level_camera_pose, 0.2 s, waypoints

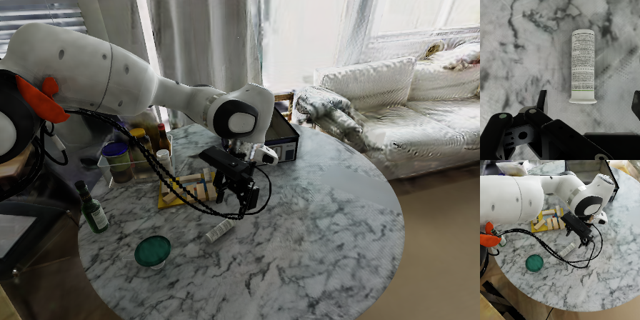R -43 536 524, -27 93 -26, -70 0 72, 86. Camera 602, -1 57 82, 100 2 0
R489634381473593474430500572086

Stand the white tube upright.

R487639379473593474430500572052
